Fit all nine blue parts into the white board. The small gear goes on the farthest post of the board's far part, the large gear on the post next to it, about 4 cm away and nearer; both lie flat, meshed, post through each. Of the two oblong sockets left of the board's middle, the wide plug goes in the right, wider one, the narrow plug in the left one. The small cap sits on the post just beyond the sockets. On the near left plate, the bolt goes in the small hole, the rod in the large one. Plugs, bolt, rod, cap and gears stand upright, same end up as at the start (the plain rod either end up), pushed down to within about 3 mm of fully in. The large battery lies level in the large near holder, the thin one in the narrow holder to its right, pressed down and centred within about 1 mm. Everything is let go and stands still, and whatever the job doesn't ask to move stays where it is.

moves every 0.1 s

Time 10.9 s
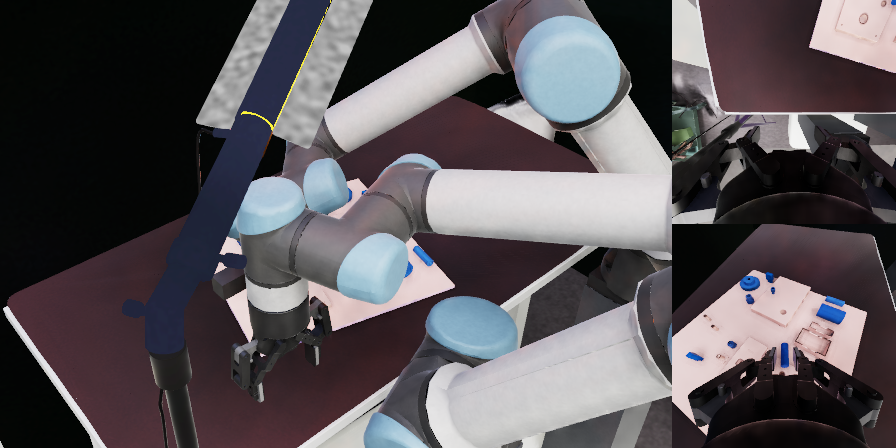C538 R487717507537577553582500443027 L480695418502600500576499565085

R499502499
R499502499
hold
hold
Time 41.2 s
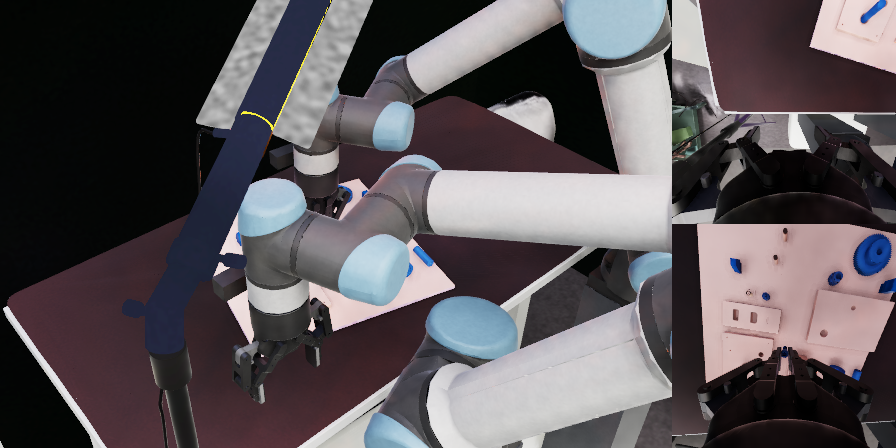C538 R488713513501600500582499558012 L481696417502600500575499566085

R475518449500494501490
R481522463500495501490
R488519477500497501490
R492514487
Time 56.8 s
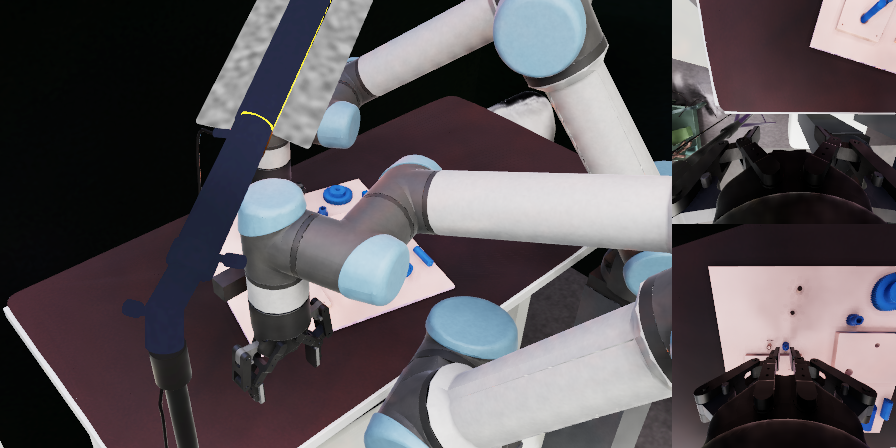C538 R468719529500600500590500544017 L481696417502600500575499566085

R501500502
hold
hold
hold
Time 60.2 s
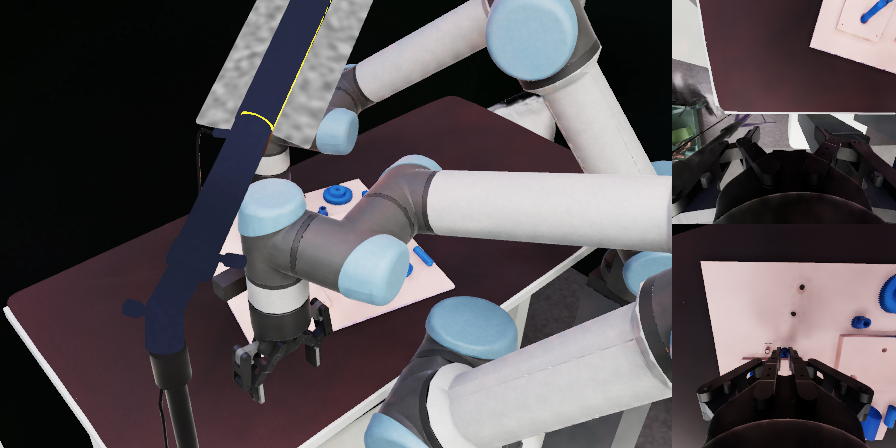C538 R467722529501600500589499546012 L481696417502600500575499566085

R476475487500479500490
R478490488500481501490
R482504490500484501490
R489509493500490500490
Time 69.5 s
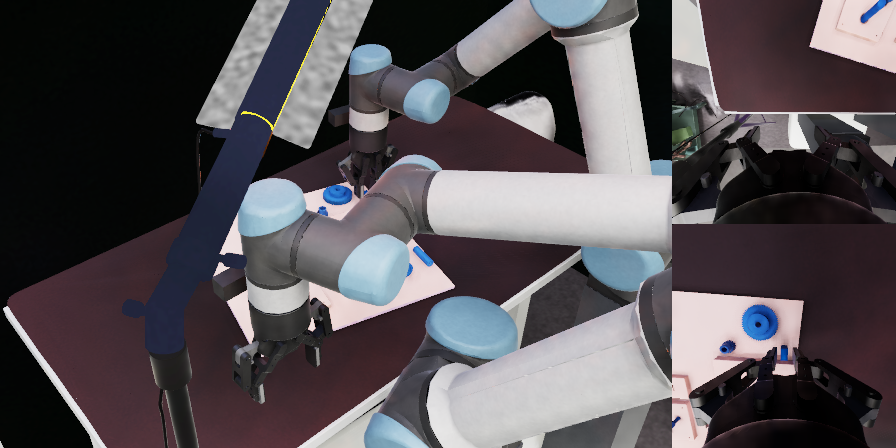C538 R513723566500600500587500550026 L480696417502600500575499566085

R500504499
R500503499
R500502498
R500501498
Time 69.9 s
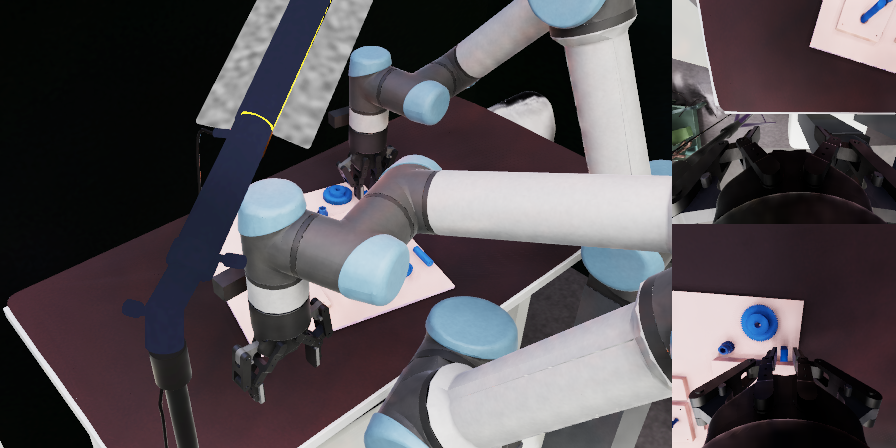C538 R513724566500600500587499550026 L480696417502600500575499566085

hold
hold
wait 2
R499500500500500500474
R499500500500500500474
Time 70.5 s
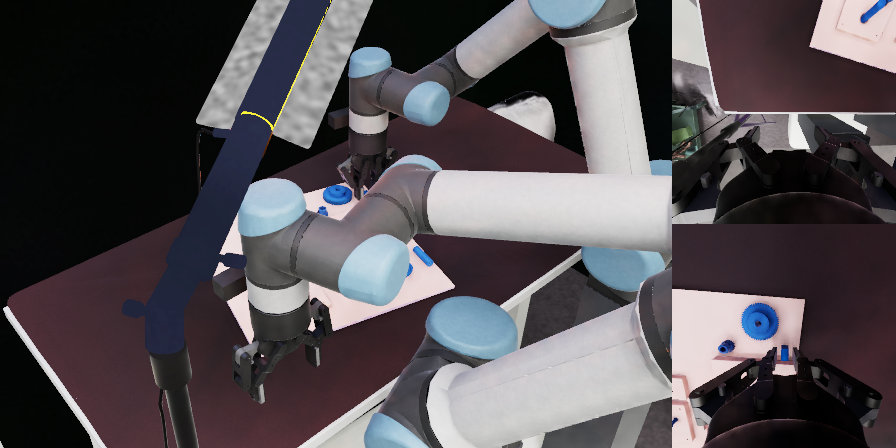C538 R513724565501600500587499550026 L480696417502600500575499566085

R499500500500500500474
hold
R500499501500500500488
R500499501500500500489
R500500501500500500489
R497492498
R495485496
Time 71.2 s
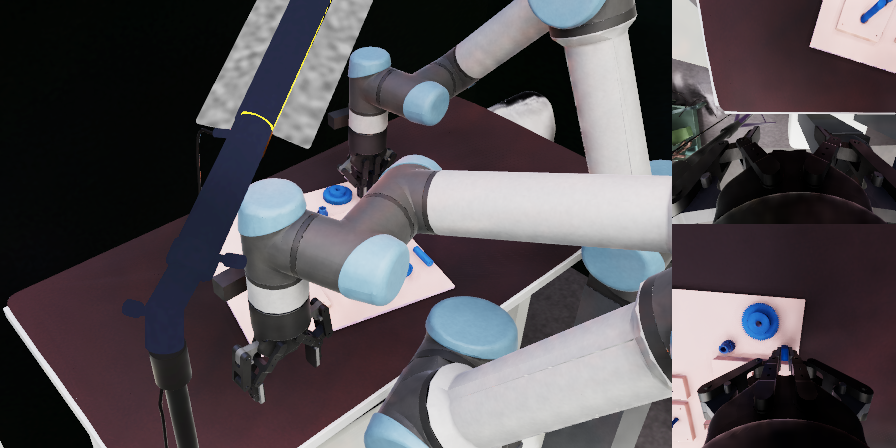C538 R513724565501600500587499550011 L480696417502600500575499566085

R485481485498501500490
R476478474497501499490
R462481459496502499490
R451485447495502498490
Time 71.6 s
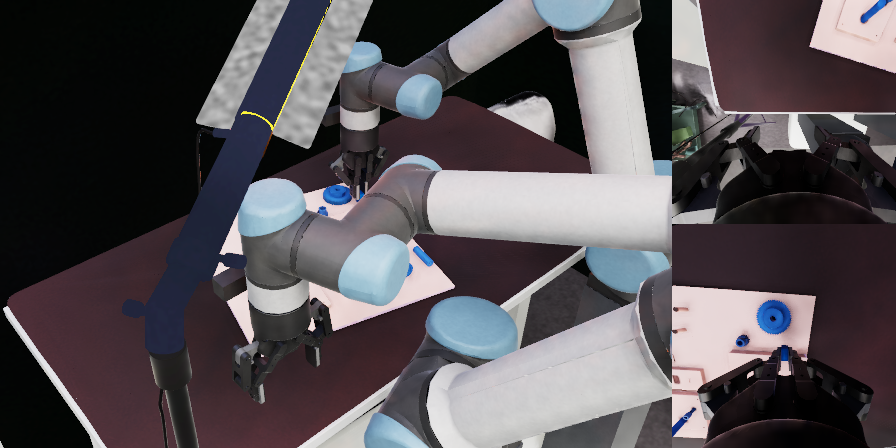C538 R508720560502600498587500549011 L480696417502600500575499566085

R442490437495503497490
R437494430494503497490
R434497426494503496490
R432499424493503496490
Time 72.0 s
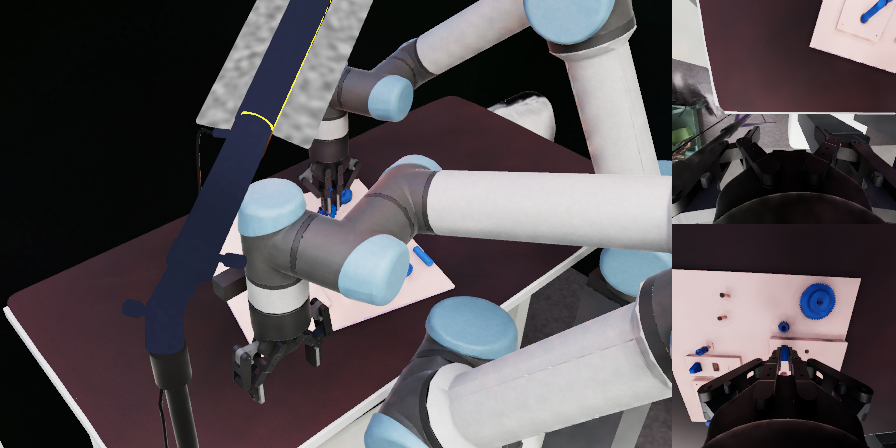C538 R493718544504600493588500547011 L480696417502600500575499566085

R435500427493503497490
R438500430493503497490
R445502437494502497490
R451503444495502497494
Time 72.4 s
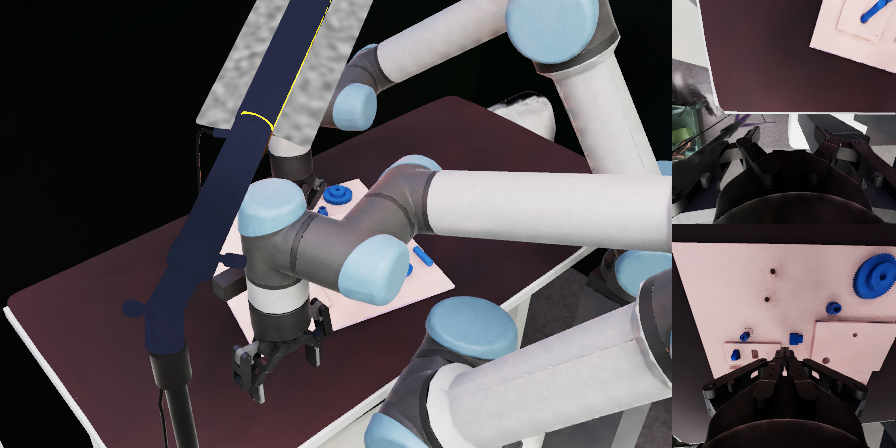C538 R478718528506599488589500545001 L480696417502600500575499566085

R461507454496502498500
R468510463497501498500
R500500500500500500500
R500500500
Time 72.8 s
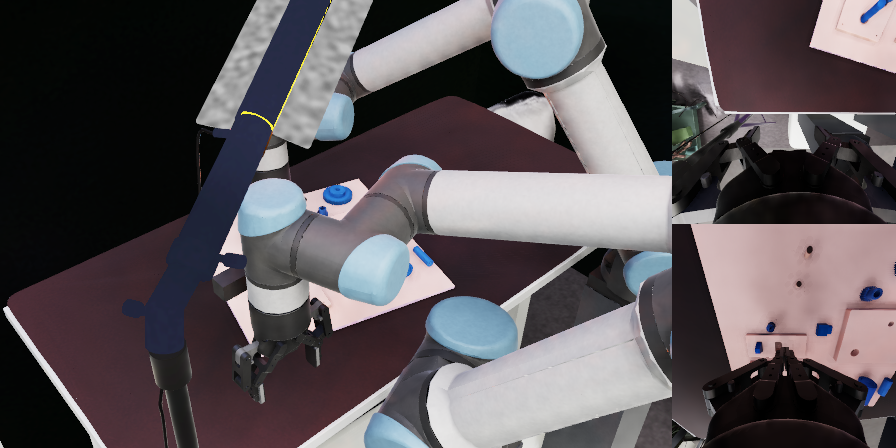C538 R470719519508599485590500544001 L480696417502600500575499566085

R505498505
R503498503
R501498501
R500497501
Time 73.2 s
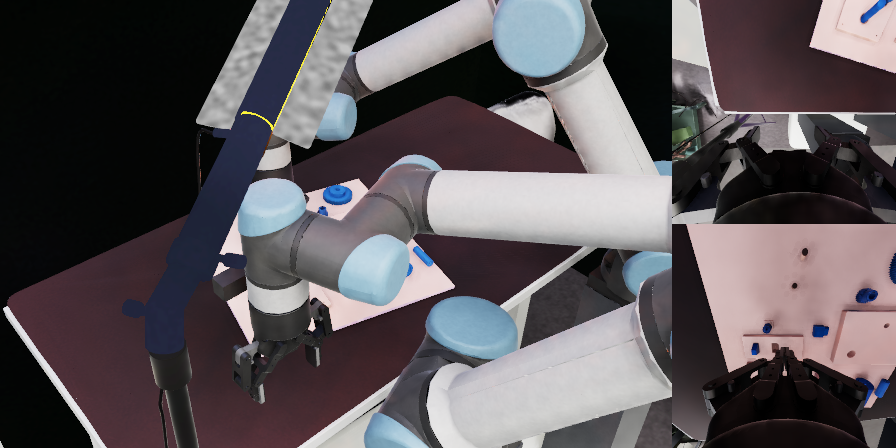C538 R471719521508599486590499544001 L480696417502600500575499566085

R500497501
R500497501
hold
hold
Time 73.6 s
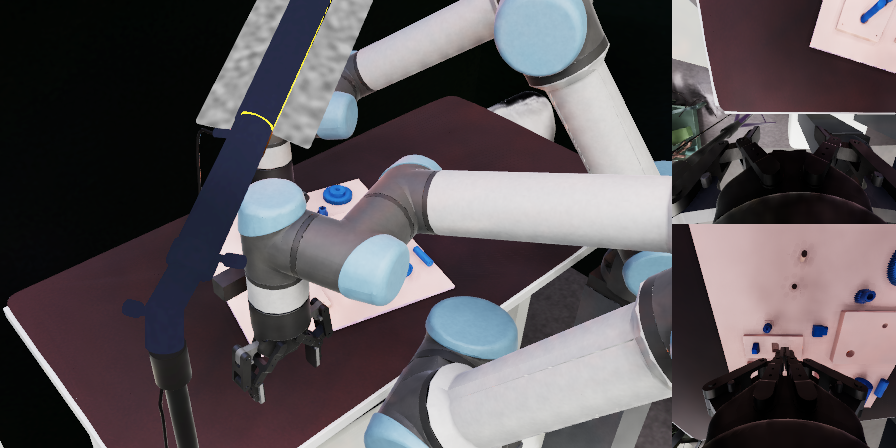C538 R471719521507599486590500545001 L480696417502600500575499566085

hold
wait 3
R502501502503506498499
R504501505507511497499
R506501508512518495530
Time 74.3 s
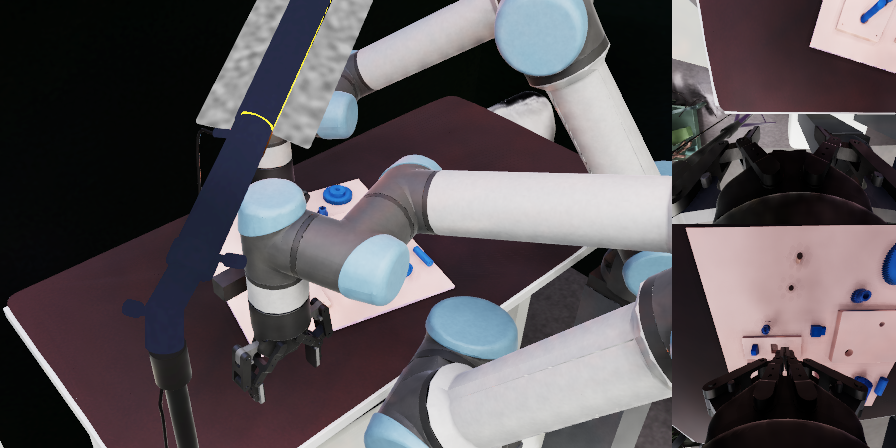C538 R472718522508599488591498541001 L480696417502600500575499566085

R508501510517523494530
R509500511521528492530
R509500512524531492530
R511500513526534491517
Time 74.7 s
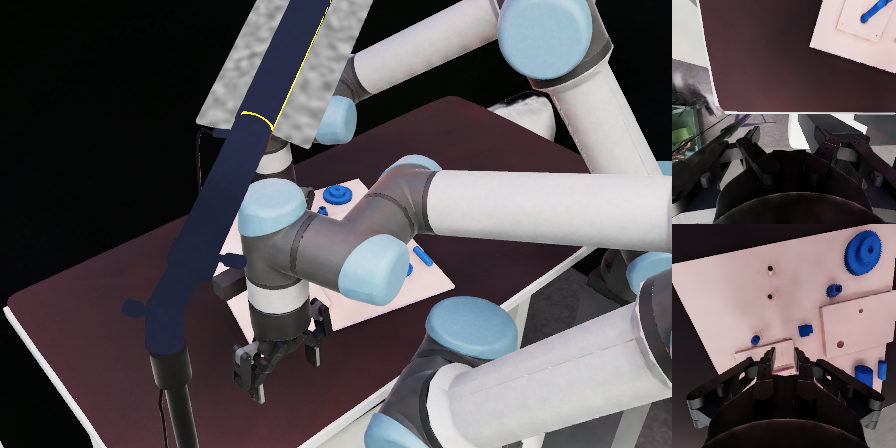C538 R474718525513599502597487519031 L480696417502600500575499566085

R512502515528537490500
R513503516529539490500
R513504516531540489500
R513504515531541489500
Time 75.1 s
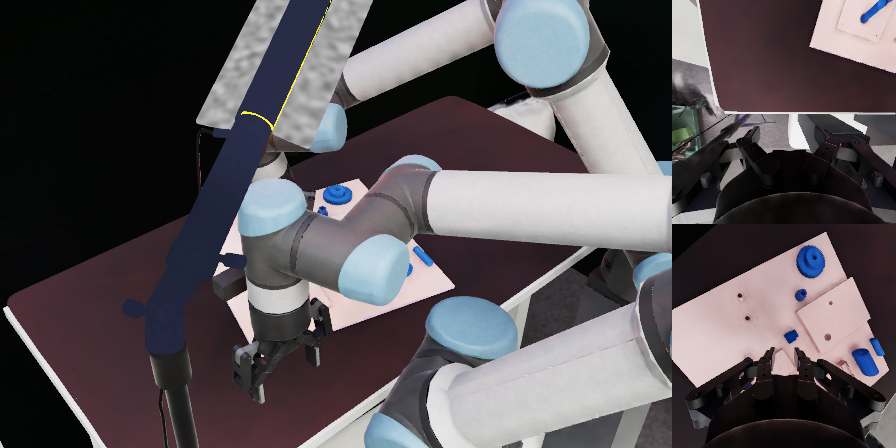C538 R477718529525595519596479483031 L480696417502600500575499566085

R512505514532541489500
R510506511532541489500
R509508509532540489500
R508508508531539489500
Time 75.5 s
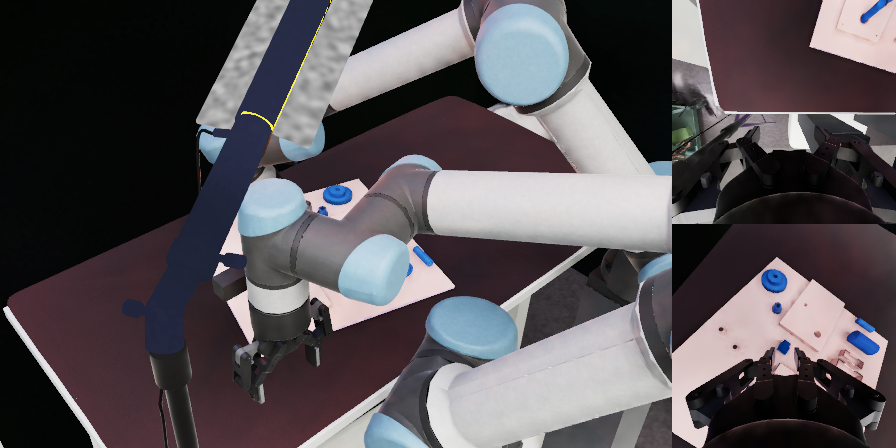C538 R480719532542585531582480446031 L480696417502600500575499566085

R508509507529538489500
R506508505527535490500
R505507503526533490500
R503506501523530491500
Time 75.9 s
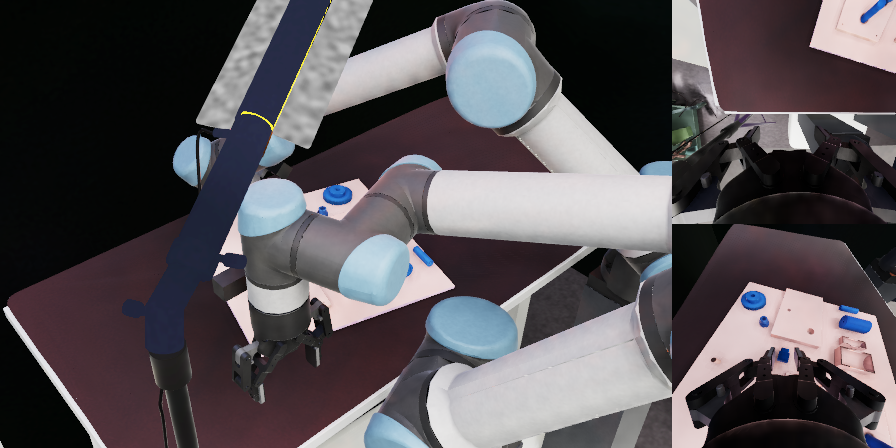C538 R482720534559573534560489421031 L480696417502600500575499566085

R502505500521527492500
R501505499515519494500
R501504499510512496500
R501504499505507497500
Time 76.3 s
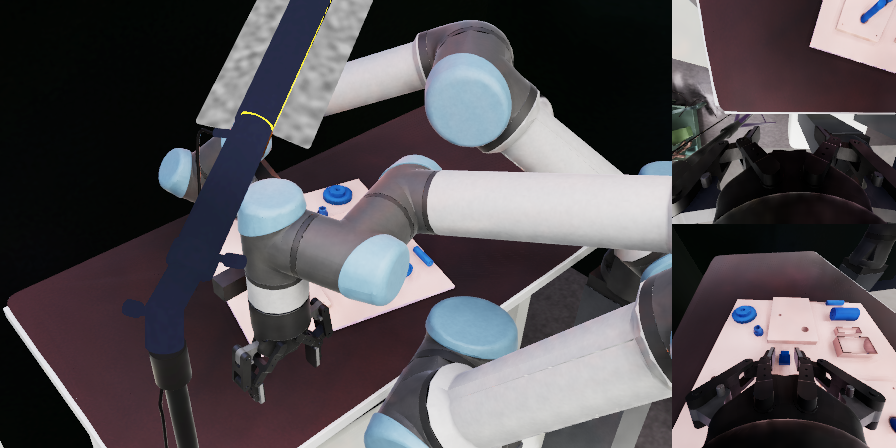C538 R482721534568565532544498410031 L480696417502600500575499566085

R500504499503503498500
R500504499
R500504499
R500504499
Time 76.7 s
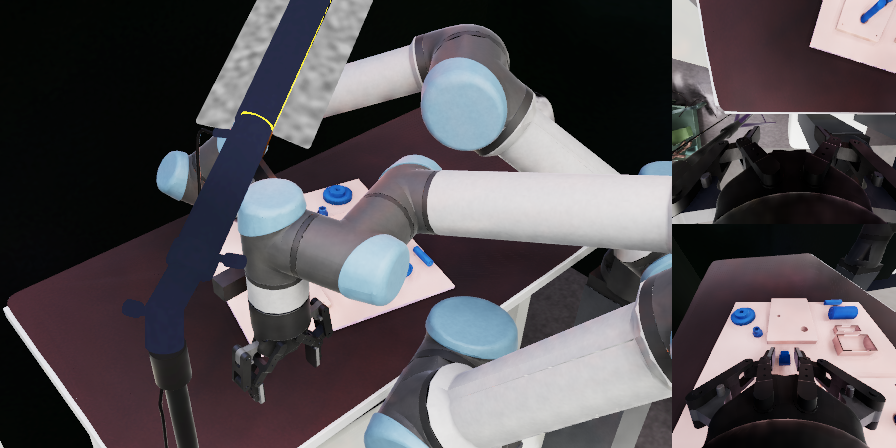C538 R482721534570564532542499409031 L480696417502600500575499566085

R500503499
R500502499
hold
hold
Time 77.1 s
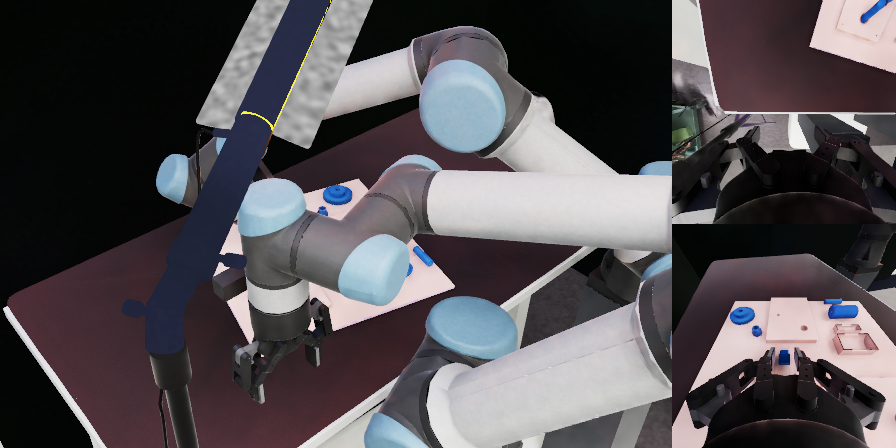C538 R482722534570563532542499409031 L480696417502600500575499566085

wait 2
R501504500500499501500
R501508500500498501500
R501510500
R500510500
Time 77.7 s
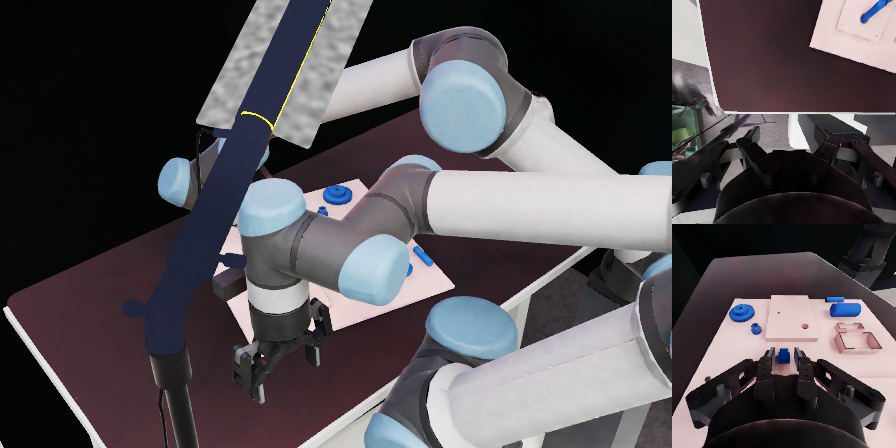C538 R482724533569564533543499410031 L480696417502600500575499566085

R500508500
R500506501
R500505501
R501503500
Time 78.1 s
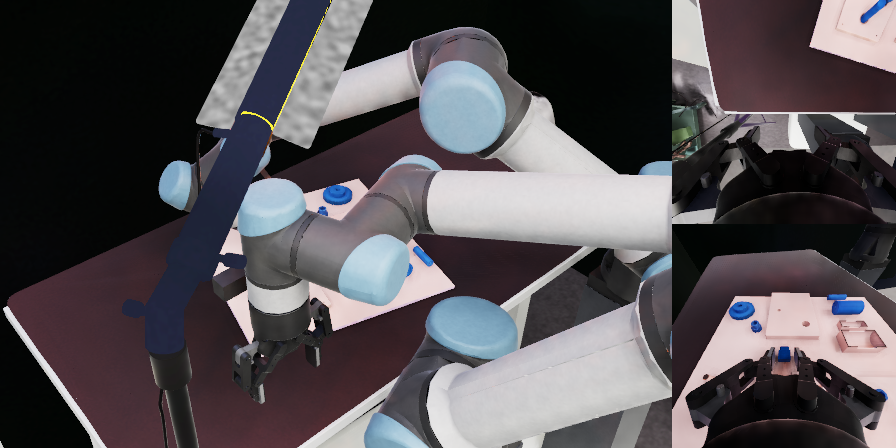C538 R482725534569564534544500410031 L480696417502600500575499566085

R501502500
hold
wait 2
R500501501500500500469
R500501501500500500469
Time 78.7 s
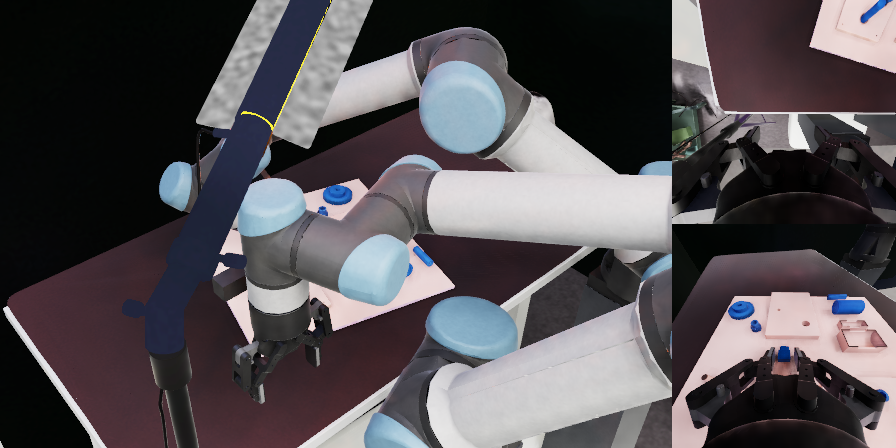C538 R482725534569564534544500410031 L480696417502600500575499566085

R500501501500500500469
hold
R500500501500500500482
R500500501500500500482
R500498501500500500482
R500496501
R501494501
R501492501
R501490501496500505490
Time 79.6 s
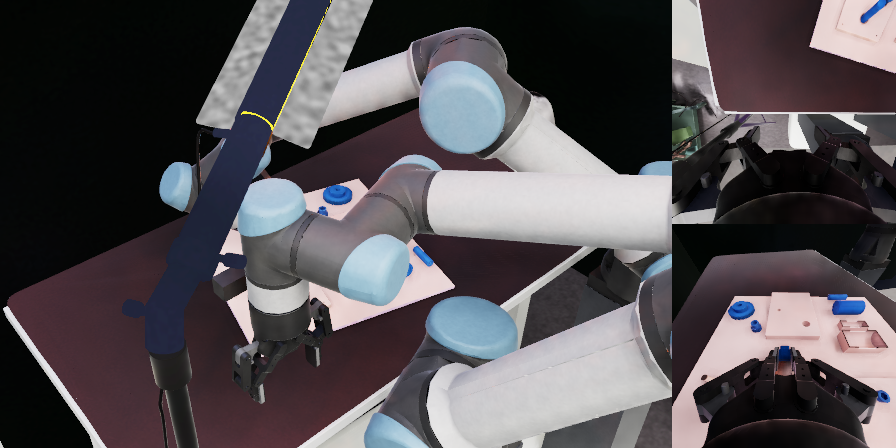C538 R482726534569564534544500410019 L480696417502600500575499566085

R500489501493499511490
R501488501488498519490
R502489502485497525490
R503489503481497531490
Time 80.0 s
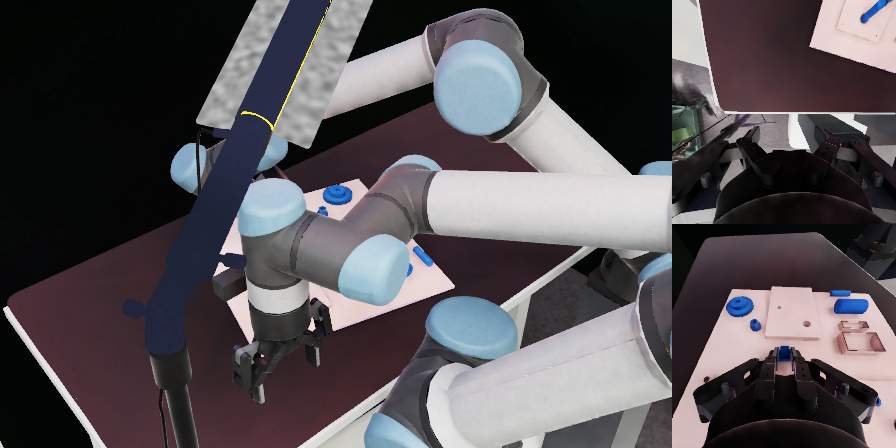C538 R483724534560575528545497411019 L480696417502600500575499566085

R504490503479496535490
R504490504477496539490
R504489504476495541490
R503490503475495543490
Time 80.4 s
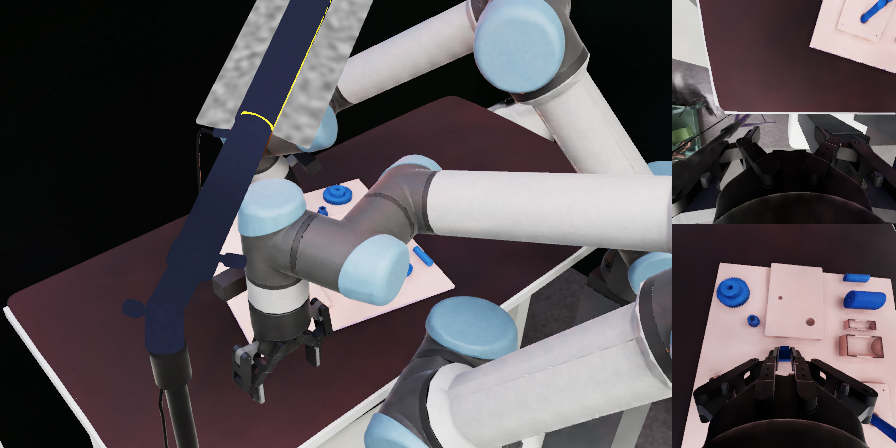C538 R484724535534593513549495413019 L480696417502600500575499566085

R503491503474495544490
R501493502474495545490
R500495501474494545490
R500496501474495544490
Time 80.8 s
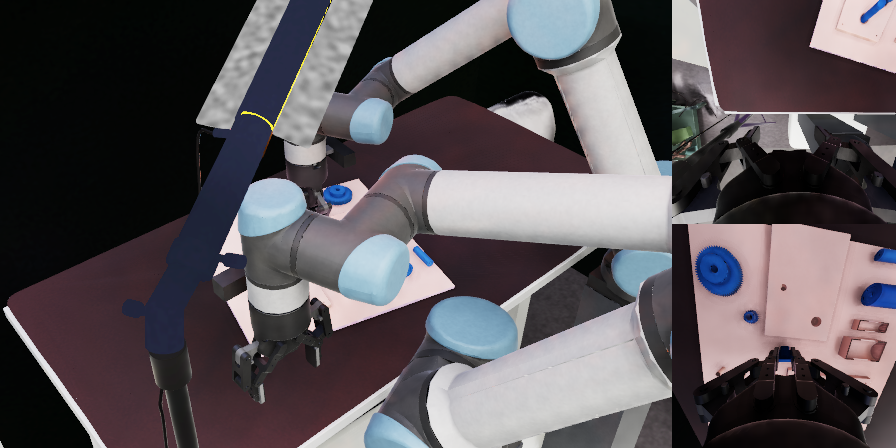C538 R485724535499600492554494416019 L480696417502600500575499566085

R500497500475495543490
R500497500476495540490
R500500500500500500490
R500500500500500500490
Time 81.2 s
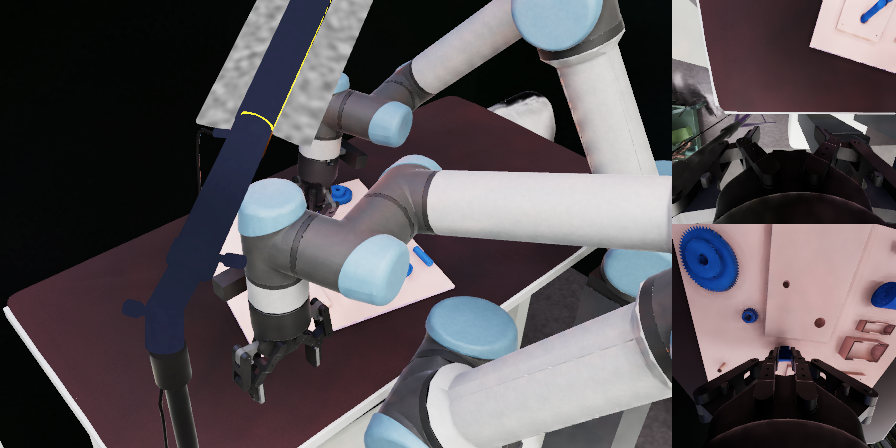C538 R485724536489598486556494417019 L480696417502600500575499566085

R501499500502500497490
R499494499
R498494498
R498495498
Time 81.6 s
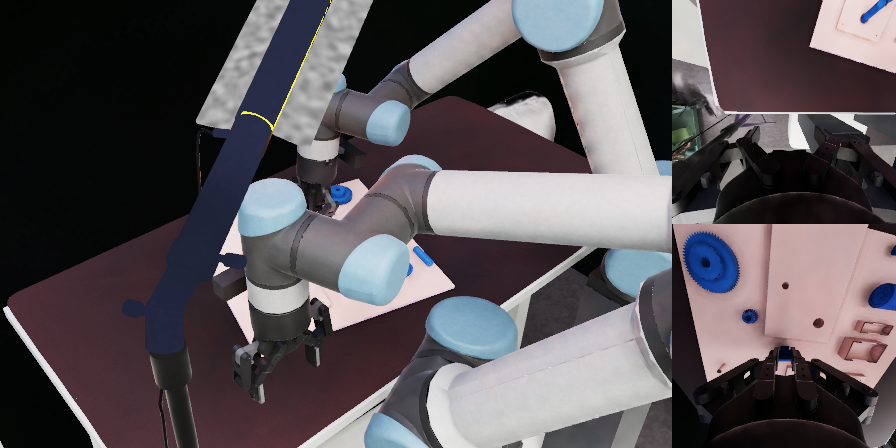C538 R485724536491599487556494417019 L480696417502600500575499566085

R498495499
R498496499
R498496499
R498496500
R498493500
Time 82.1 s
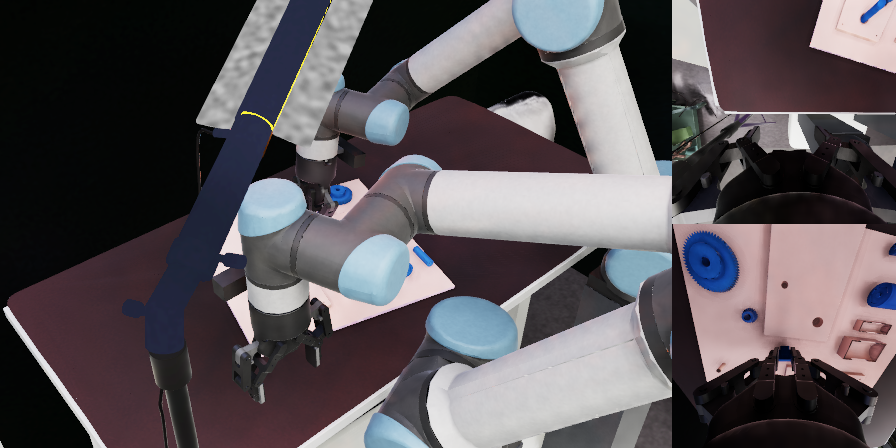C538 R485723535492599487556494417019 L480696417502600500575499566085

R498490500
R498488500498500504490
R499486500496499508490
R499487500493499513490
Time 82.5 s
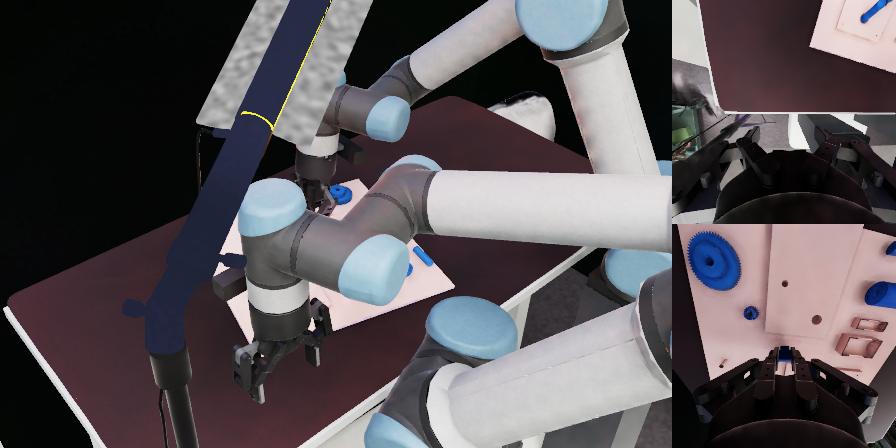C538 R485721535489598486556494417019 L480696417502600500575499566085

R500488500490498518490
R500491501488498522490
R500493501486497525490
R500496501486497526490
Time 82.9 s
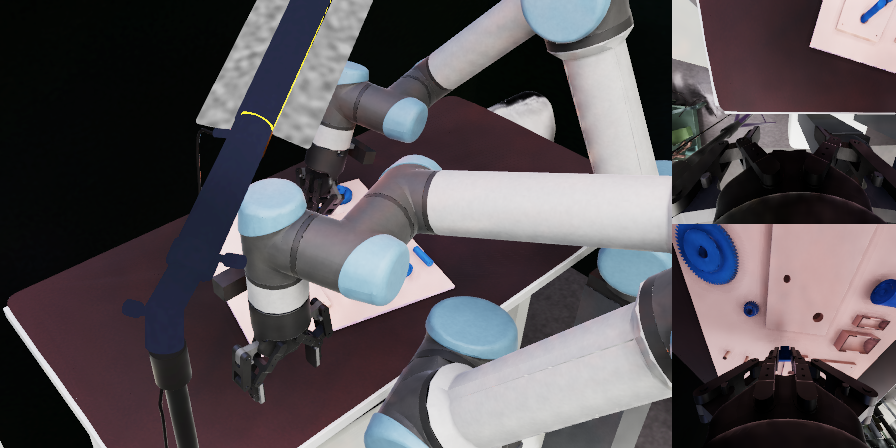C538 R484719535474594476558495419019 L480696417502600500575499566085

R500499501485497527490
R500502501486497525490
R501505501487497523490
R501508501490498519490
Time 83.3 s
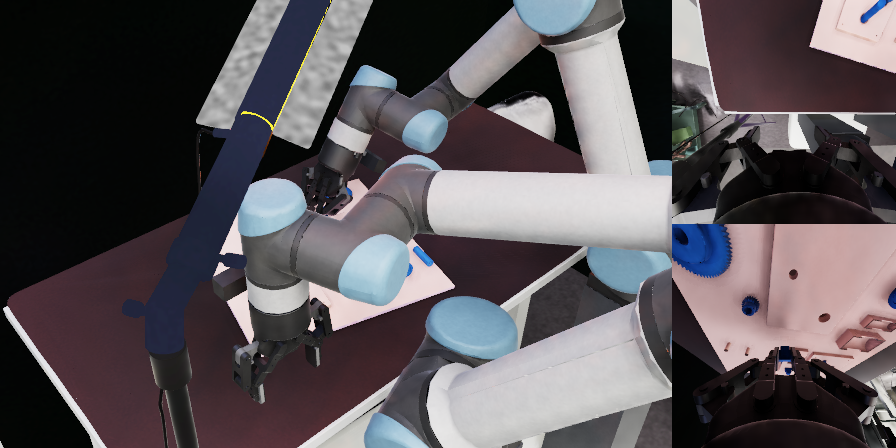C538 R484719535456583465561499421019 L480696417502600500575499566085

R501510500492498515490
R502511500495499510490
R502511500497500506490
R502509500498500503490
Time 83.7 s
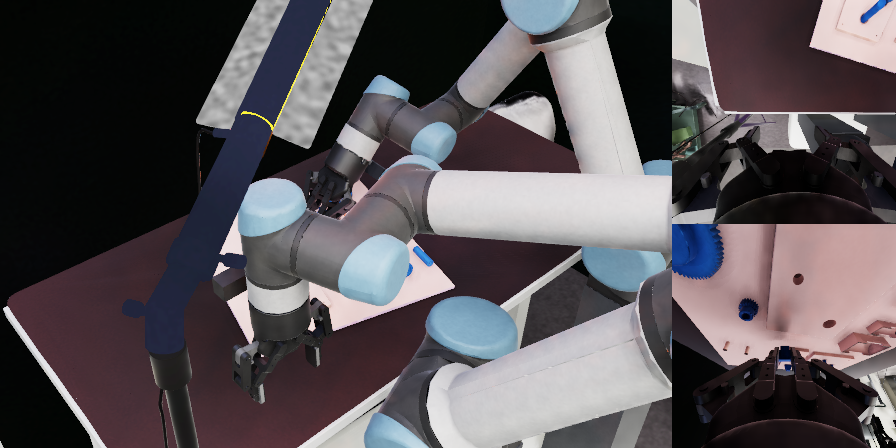C538 R484721535449576460562501421019 L480696417502600500575499566085

R502507500
R502505500
R502504500
R502503500
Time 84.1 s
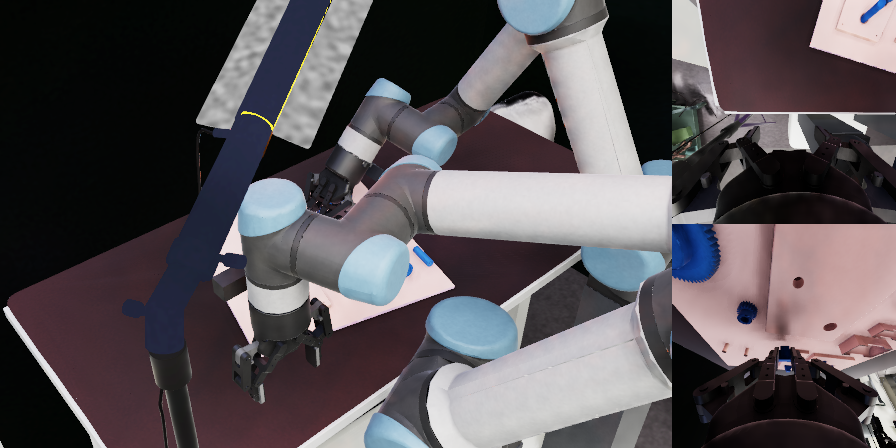C538 R484722535448575460562501421019 L480696417502600500575499566085

R501503500
hold
hold
hold
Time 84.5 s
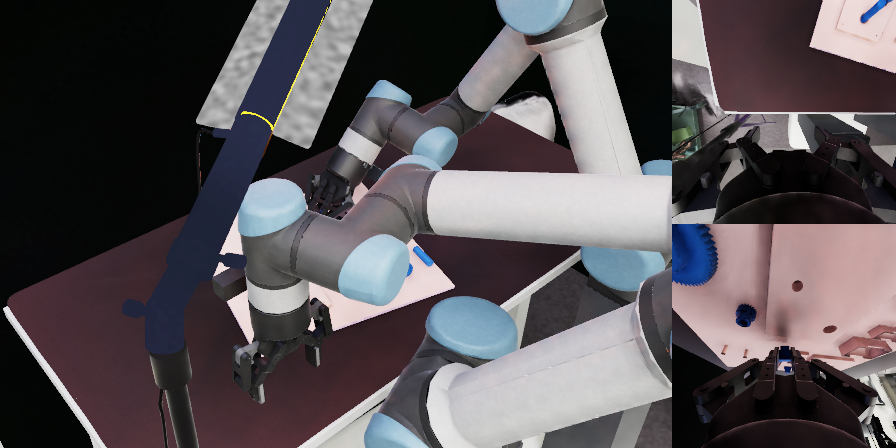C538 R484723535448575460562501421019 L480696417502600500575499566085

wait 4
R499501500
R499502500
R499503500
R499504500
R499504500
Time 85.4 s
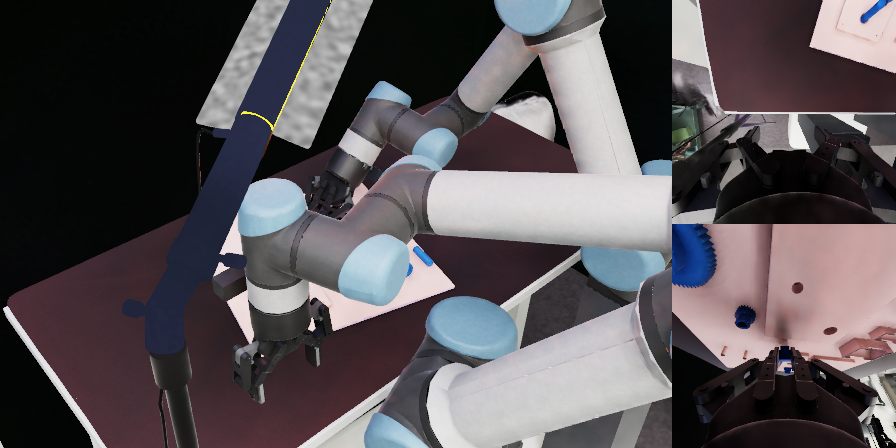C538 R484723535448575460562501421019 L480696417502600500575499566085

R499503500
R499502500
R499502500
hold
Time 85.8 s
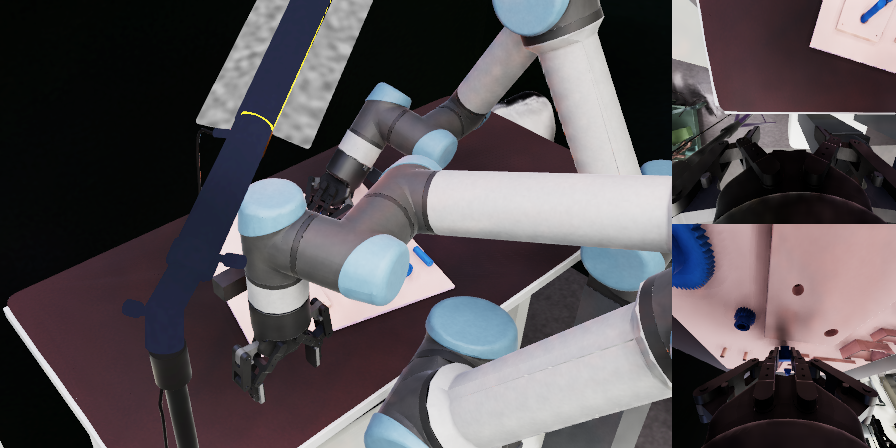C538 R484724535448575460562501421019 L480696417502600500575499566085

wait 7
R500501500
hold
hold
R500501500500500500514
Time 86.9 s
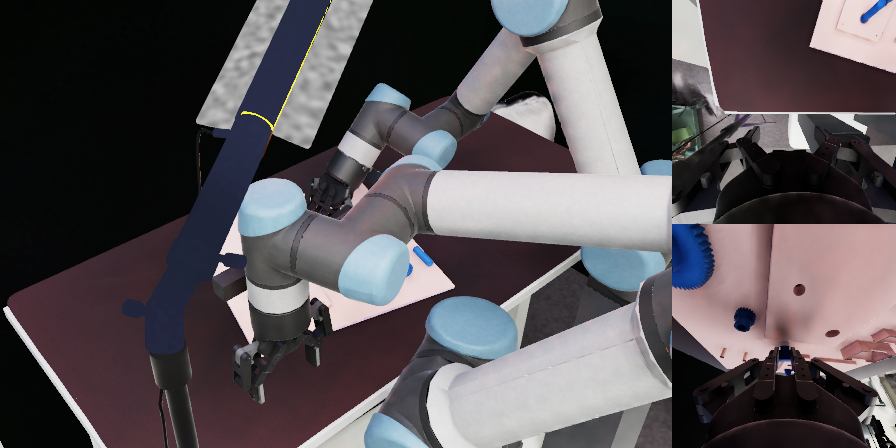C538 R484724535448575460562501421019 L480696417502600500575499566085

R500501500500500500513
R500501500500500500513
R500501500500500500513
R500500500500500500507
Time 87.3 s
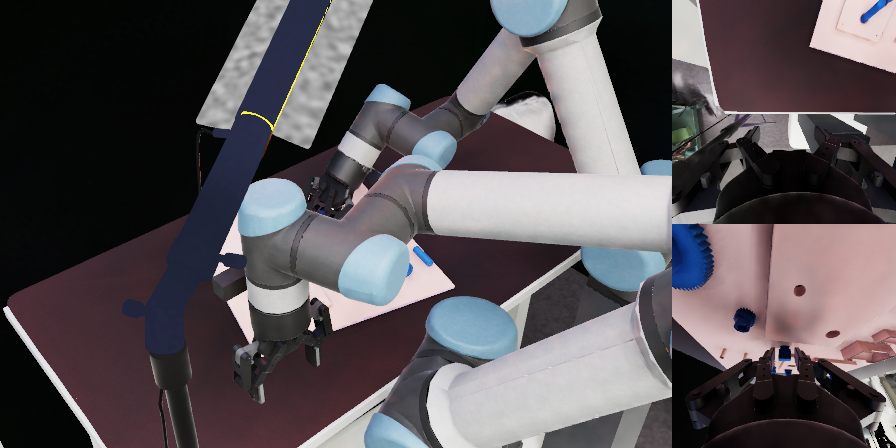C538 R484725535448575460562501421032 L480696417502600500575499566085

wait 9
R502497501
R504495503
R507488505
R509482507
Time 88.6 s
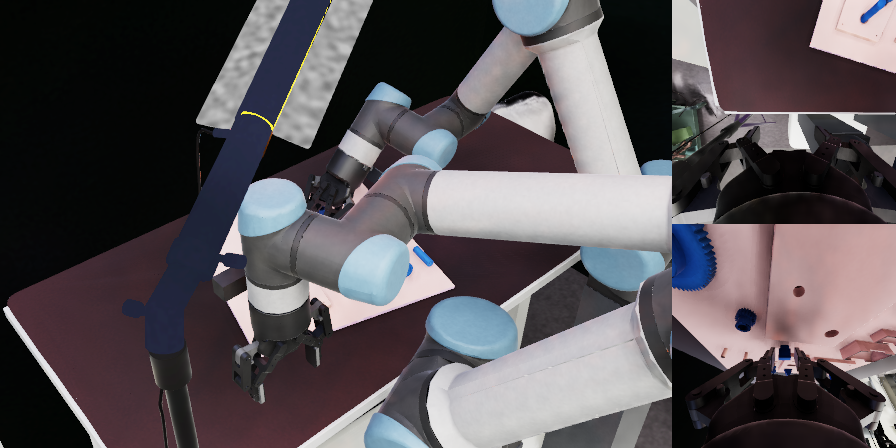C538 R485724536448575460562501421032 L481696417502600500575499566085

R509475507
R508470506
R504475502503494499500
R501481499506487499500
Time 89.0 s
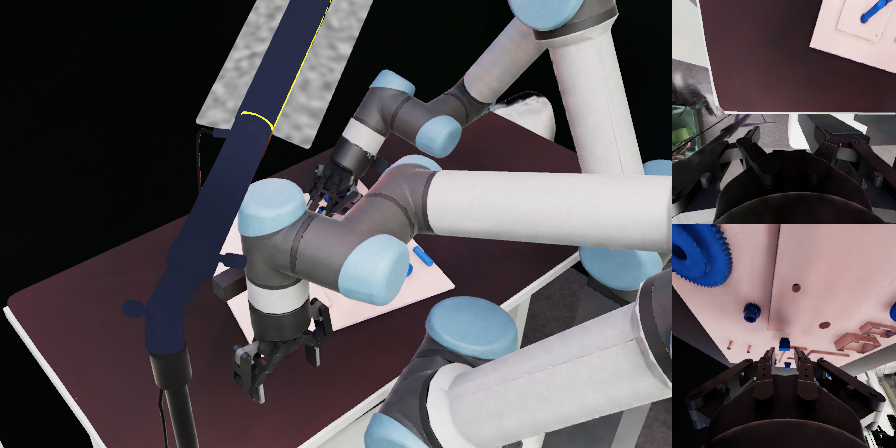C538 R486718537448576460562501422032 L481696417502600500575499566085

R497488497511479498495
R495492495514473498495
R494494494518467498495
R493495494520462498490
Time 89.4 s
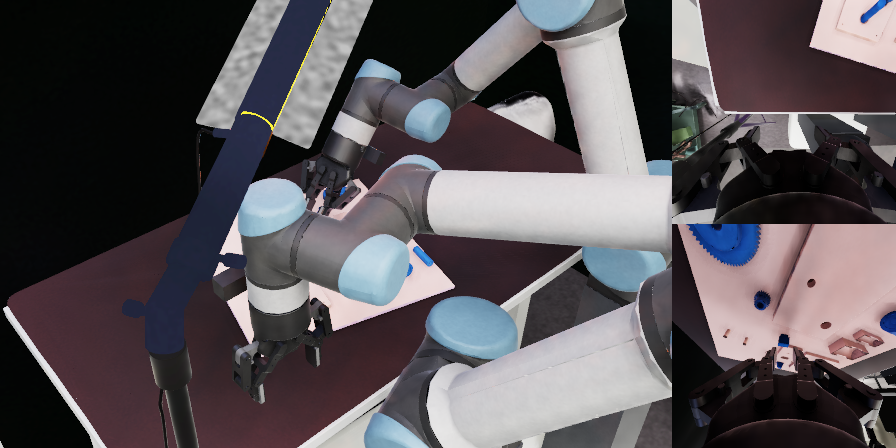C538 R486716536457580458575506434027 L481696417502600500575499566085

R494496494522458498500
R494498495523455497500
R494501495524453497500
R495504496525452497504
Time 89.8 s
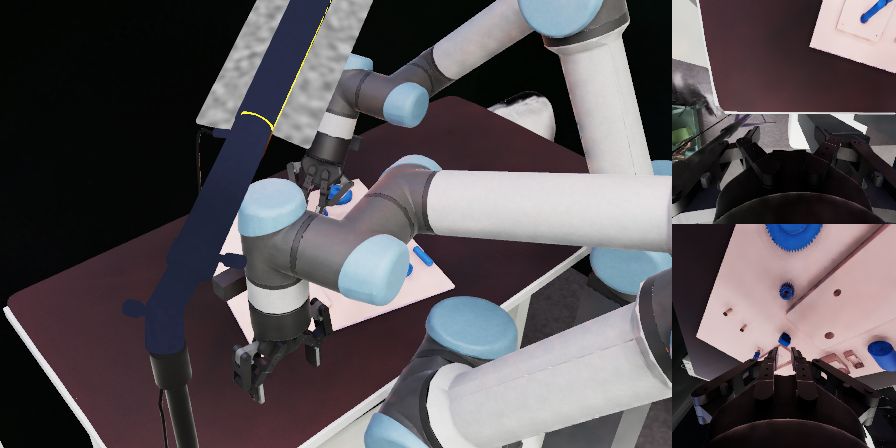C538 R484715535475589463595514471022 L481696417502600500575499566085

R495506496525451496505
R495507496525451496505
R496507497525452496500
R496506497524454496500
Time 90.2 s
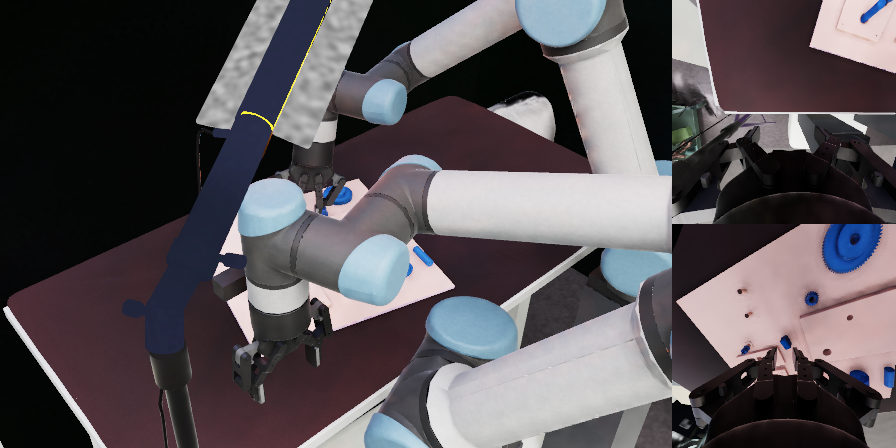C538 R483717534490597476598513513026 L481696417502600500575499566085

R497505499523457497500
R498504500521459497500
R499503500519464497500
R500503501517467497500
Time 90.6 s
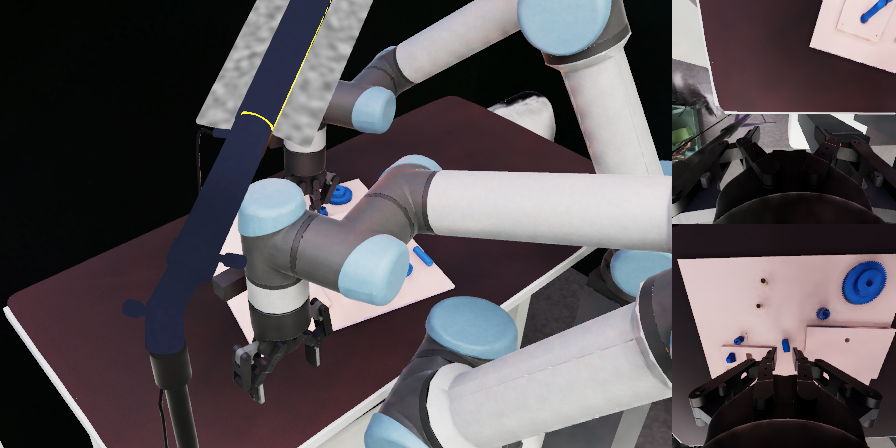C538 R482717533498600492588505547026 L481696417502600500575499566085

R500503501512476498500
R499502501508484499500
R499502501504491499500
R499502500502496500500
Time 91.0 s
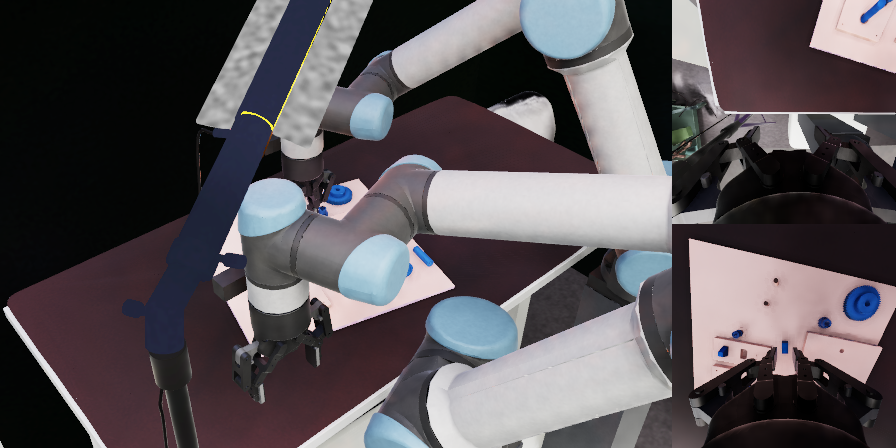C538 R482718533500600500579500561026 L481696417502600500575499566085

R500502500
R500502500
R500502500
R501502500
